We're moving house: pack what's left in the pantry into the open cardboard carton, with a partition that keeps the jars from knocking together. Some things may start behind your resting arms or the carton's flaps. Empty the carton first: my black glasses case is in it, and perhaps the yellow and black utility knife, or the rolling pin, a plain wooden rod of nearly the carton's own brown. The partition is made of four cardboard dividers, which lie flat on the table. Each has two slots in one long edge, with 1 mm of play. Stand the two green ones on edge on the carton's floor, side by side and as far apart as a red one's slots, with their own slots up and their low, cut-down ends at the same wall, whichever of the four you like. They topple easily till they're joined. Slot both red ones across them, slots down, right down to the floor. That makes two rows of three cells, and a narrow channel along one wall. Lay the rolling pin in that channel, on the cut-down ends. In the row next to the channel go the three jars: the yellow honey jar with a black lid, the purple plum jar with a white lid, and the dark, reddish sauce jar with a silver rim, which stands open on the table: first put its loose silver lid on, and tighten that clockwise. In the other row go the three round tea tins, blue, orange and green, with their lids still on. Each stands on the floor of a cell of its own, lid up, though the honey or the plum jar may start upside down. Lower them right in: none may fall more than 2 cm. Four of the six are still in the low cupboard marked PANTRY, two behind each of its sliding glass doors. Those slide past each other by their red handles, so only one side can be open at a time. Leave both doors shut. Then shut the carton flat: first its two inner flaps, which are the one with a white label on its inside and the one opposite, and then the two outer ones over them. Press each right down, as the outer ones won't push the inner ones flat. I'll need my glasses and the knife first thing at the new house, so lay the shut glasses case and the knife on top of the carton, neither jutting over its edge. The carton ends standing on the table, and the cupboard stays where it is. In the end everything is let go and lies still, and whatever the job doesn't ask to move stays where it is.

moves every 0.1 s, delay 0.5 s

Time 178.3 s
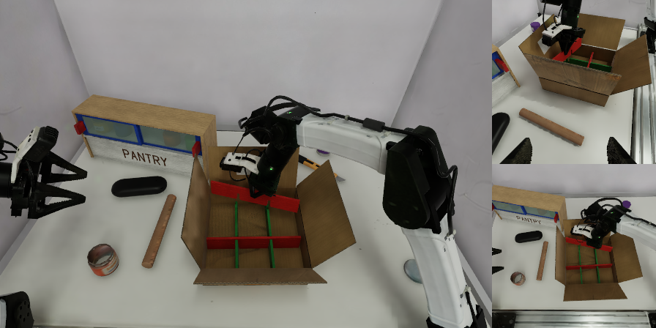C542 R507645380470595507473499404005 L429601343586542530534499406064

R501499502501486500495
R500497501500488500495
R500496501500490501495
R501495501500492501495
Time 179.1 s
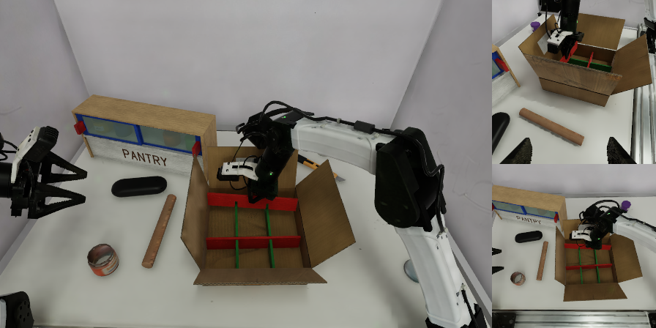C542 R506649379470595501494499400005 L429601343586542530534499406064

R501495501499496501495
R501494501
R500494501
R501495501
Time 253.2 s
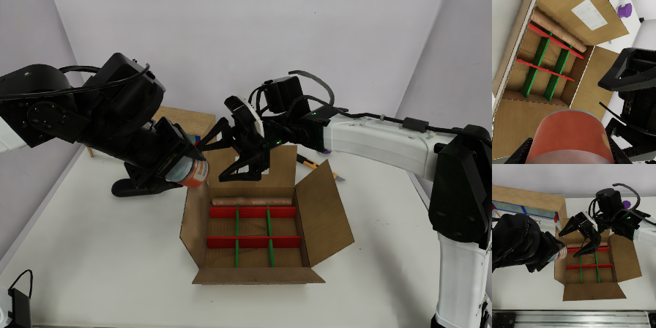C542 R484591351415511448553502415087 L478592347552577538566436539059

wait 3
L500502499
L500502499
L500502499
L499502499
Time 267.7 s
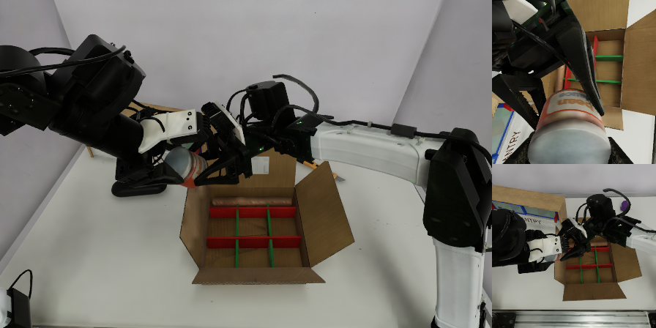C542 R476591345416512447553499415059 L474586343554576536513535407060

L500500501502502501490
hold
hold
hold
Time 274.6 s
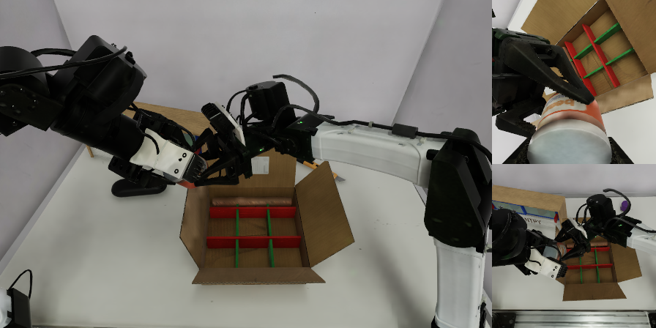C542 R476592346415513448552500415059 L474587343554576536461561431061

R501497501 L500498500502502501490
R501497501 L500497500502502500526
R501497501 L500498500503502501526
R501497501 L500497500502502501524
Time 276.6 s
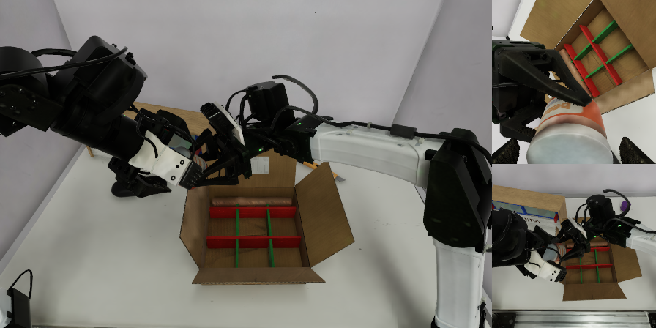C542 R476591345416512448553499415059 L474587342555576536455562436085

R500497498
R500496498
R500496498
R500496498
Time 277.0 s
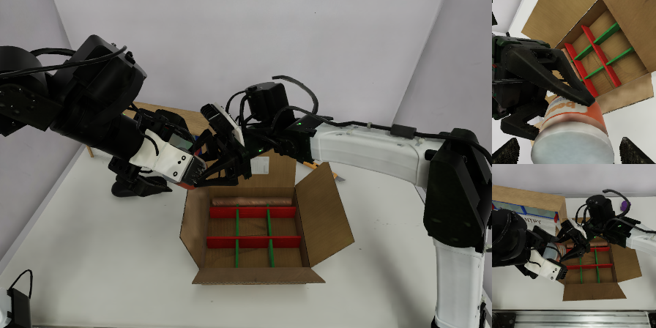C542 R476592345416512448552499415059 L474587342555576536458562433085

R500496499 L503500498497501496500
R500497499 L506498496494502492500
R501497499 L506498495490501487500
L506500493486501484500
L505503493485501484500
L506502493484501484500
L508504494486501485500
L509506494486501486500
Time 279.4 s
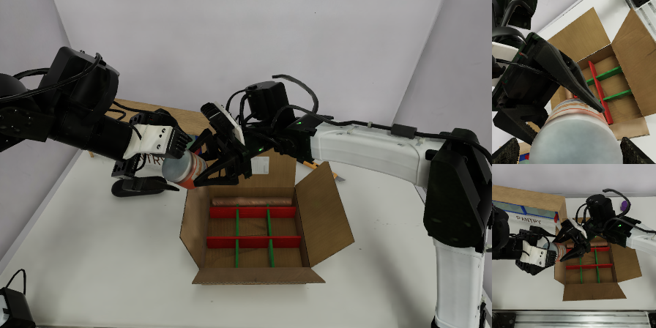C542 R476591345416512447553499415059 L475587344576561522482553417085

hold
hold
hold
L500500501501500500460
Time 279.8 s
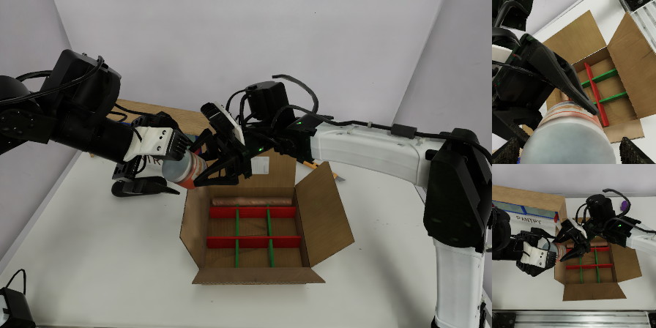C542 R476591345416512447553499415059 L475589342577561519481550416085

L500500501501500500460
L500500501500500500460
L499501499500500501460
L499501499500500501460
L499501499500500501460
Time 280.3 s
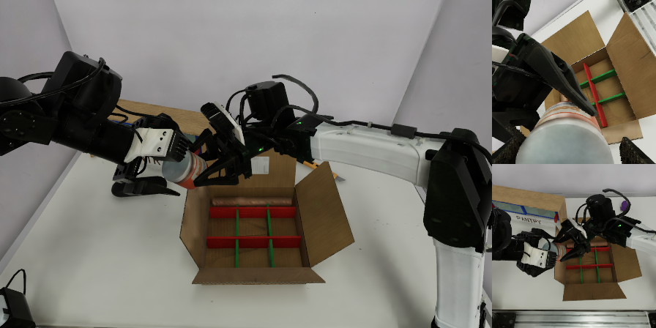C542 R476591345416512447553499415059 L476589342577561519481550416078

hold
hold
hold
hold
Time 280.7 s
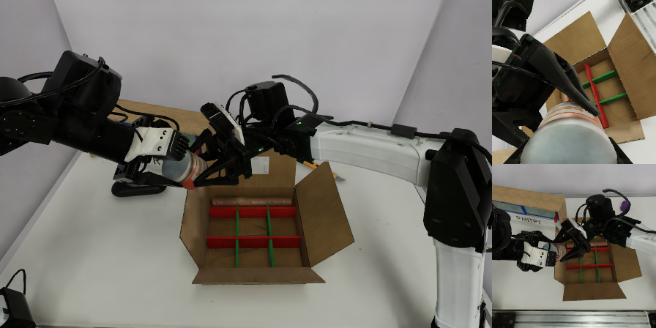C542 R476591345416512447554499416059 L476589343577560520481551416059

R500500500501501500525
R500500500501501500525
R500500500501501500524
R499504501 L501497502
R498509502498501497500 L503495503502500498490
R497512503497501497500 L504494503503500497490
R497511503497501497500 L504494503502500498490
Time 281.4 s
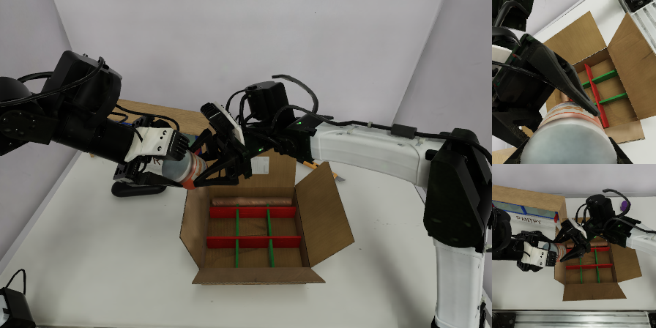C542 R476590344416511447554501416082 L475589342576562519481550415059

R510512506497499496500 L504494503502500498490
R522513510497498496500 L503495503502500498490
R530511515497499496500 L503495503
R534506517497498497500 L502496502
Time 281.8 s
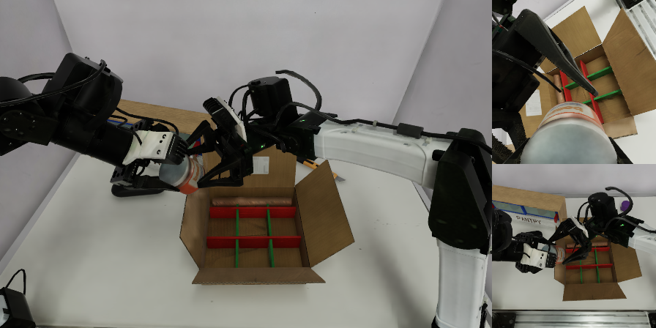C542 R477588344416511447554503416083 L474590342575563518480548415059

R537498515498500498500 L501497501
R540491513499502499500
R532492507
R536488505499504500500 L506505506496498503490
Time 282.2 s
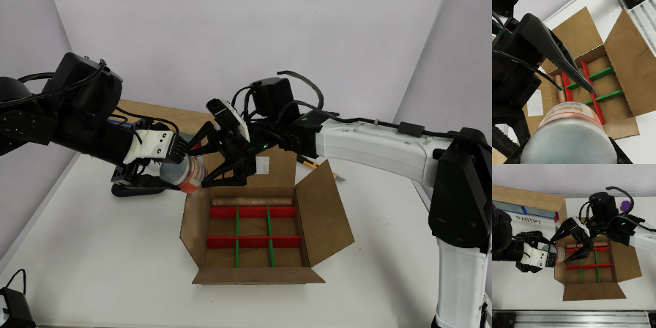C542 R479590347415512448553501415083 L475590342576562519481549415059

R538485503500505500500 L512510512491495506490
R539486502500506500500 L514513515489493508490
R543489503500508498500 L517519518486491510490
R545496503498509497500 L517522516485490511490
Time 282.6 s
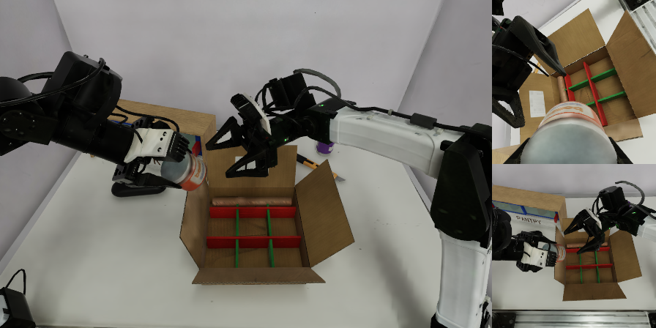C542 R489592355413515452548498412083 L475589343576561519481550416059

R546500503498511495500 L519523517484490512490
R547503501497512494500 L520528517484490512490
R548504499498513494500 L519532517484490513490
R547505496498513494500 L518534515485490513490
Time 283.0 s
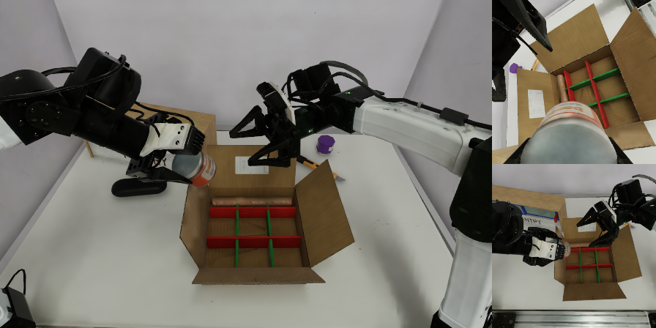C542 R500588359410516460540500408083 L480591347573565519482545413059

R547508493498514493500 L517535513485490514490
R547510491498514493500 L515537511486490514490
R546512489497514493500 L514538510486489514490
R545515486497514493500 L511541508487490514490
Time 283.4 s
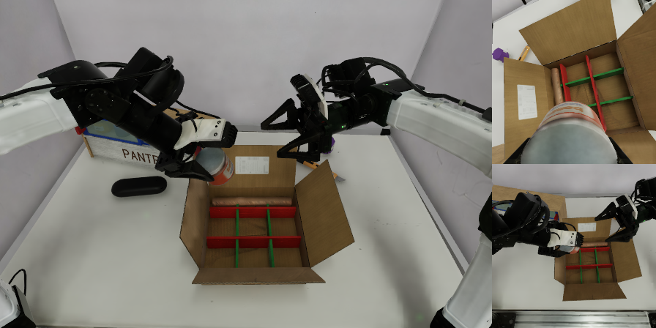C542 R514586362406519472528499404083 L488598355566574516485533407059

R544517483496514493500 L510542506487490514490
R543519481495514492500 L508543505488490514490
R541520479495514492500 L506541503489491513490
R539523476495514493500 L505540502490492512490
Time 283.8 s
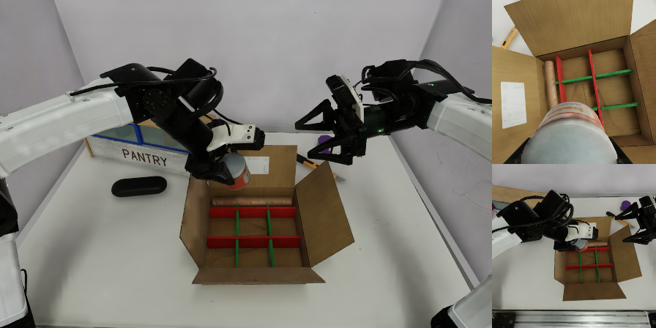C542 R531586362404525490510500400083 L498610363555583512490520402059

R536526474494513493500 L503537500491493511490
R533527472494513493500 L502535499493494509490
R530526473494513493500 L501533498494495508490
R525526474493511495500 L500529498495496507490
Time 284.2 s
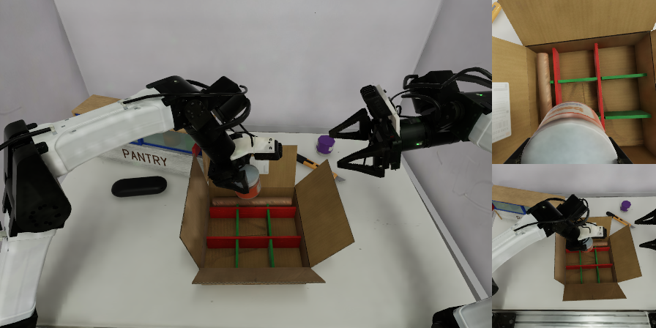C542 R546588358405531507493500400083 L504622367546588508497511401059

R520524477493510496500 L500526498496497506490
R516522480494508497500 L499524498496497505490
R512521483494507498500 L498519497497498503490
R510518486495506499500 L498515496498498503490
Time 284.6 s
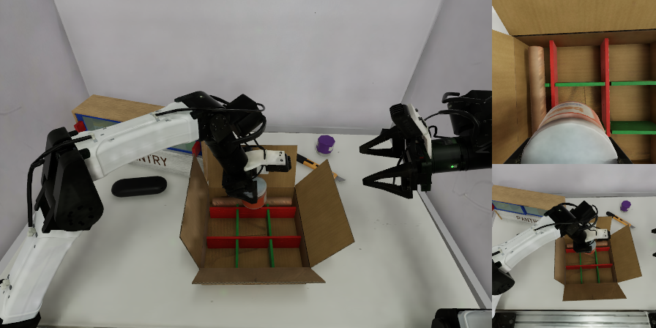C542 R557593351410538522476501403083 L508633369540592505501506400059

R506514490495503500500 L496514495497498503490
R502510494495501501500 L492515492496498505490
R500508496494499502500 L490516491496499506490
R499507496494499502500 L488519489495499507490
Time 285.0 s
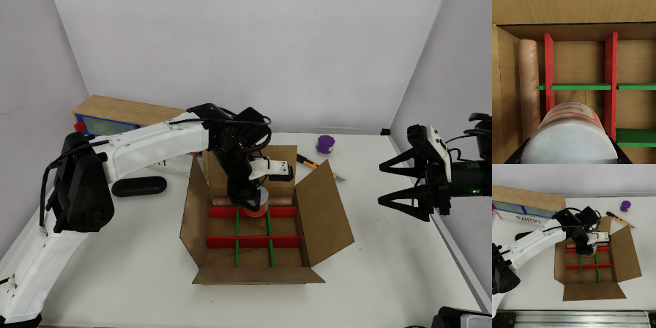C542 R563598345415542531466501406083 L509639370538592505502504400059

R499507497494499502500 L487520489495499507490
R499507498495499502500 L488519489495499507490
R499506498495499502500 L488517489495499506490
R499504498497500502500 L489513490496499505490
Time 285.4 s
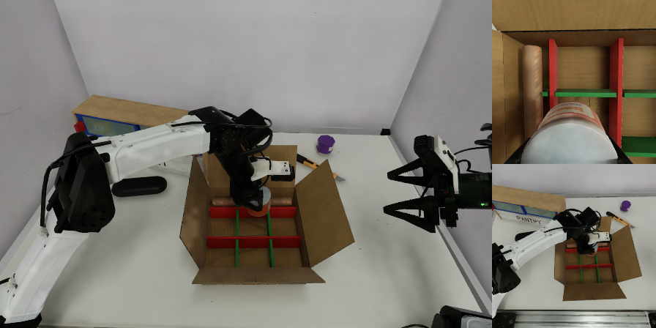C542 R565599343417543536462503408083 L510641371539592506503505400059

L490511490496499505490
L490508490496499505490
R499498500 L491504491496499504490
R499498501 L491504491496499504490
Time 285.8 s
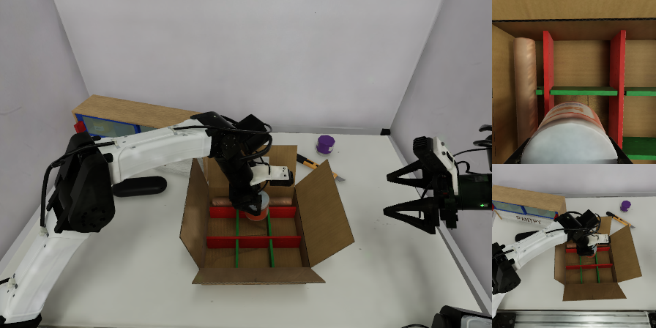C542 R565601342417544534462500407083 L510644371538592505503504400059

R499498501 L491504491496499505490
R499498501 L491504491496499505490
R499498501 L491504491496499504490
R499498501 L493503494497500503490
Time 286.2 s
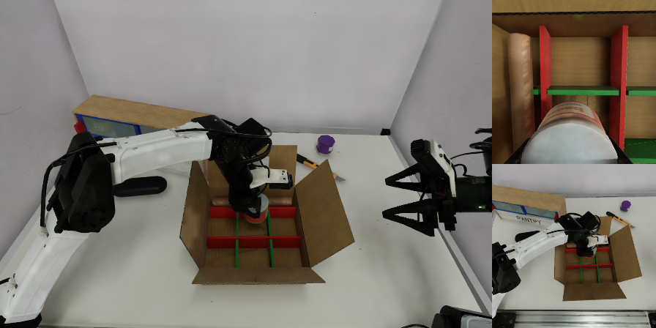C542 R565602342416544533462497407083 L509646370537593504503504400059

R500498501 L495502497
R500498500 L497499499
L499498500
L500498501
L501498501
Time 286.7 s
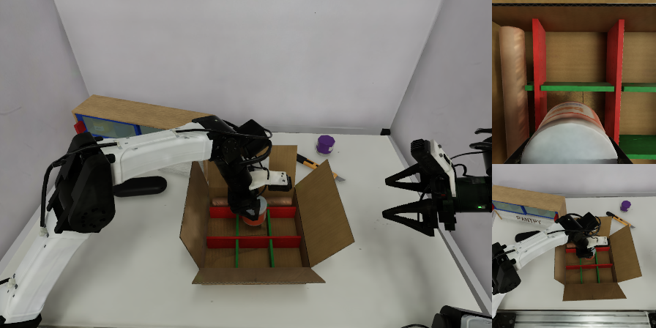C542 R565602342416544533462497407083 L508647369534594502503501400059

L501498501
L501498500
L501498500
L501498500
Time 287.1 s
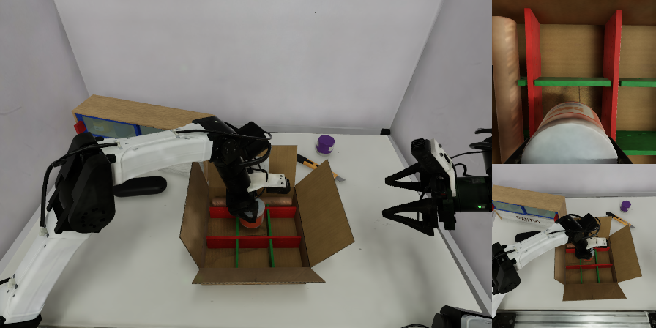C542 R565602342416543533462497407083 L507648368533595501503500400059

L501498500
L501498500
L504499500501500501490
L507499499
L508505501
L508513503
L506522504
L505528505
L503529505
L502530503
L502528504
L502527504
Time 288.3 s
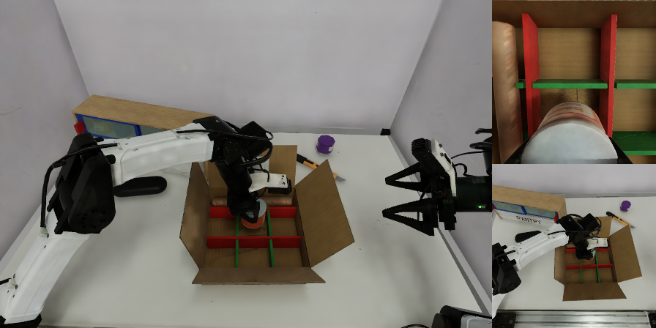C542 R565602342416543533462497407083 L508647367534594501502501400059

L502526503
L501525503
L501525502
L500526502500499503490
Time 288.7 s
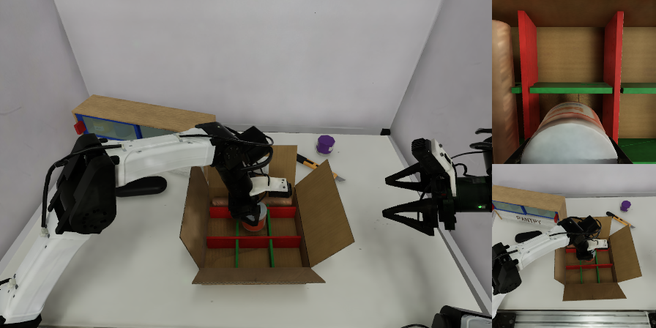C542 R565602342416543533462497407083 L508651368534594501502501400059

L500524502500499503490
L501520502
L500519502
L500518502500499503490
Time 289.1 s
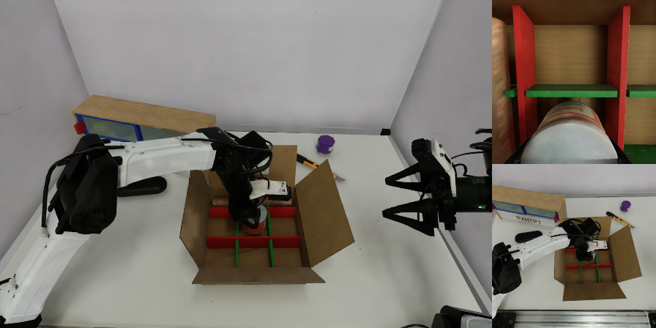C542 R565602342416543533462497407083 L508654368534594502502501400059

L500518502500499503490
L500517502500499503490
L500517501500499503490
L499516501499499503490
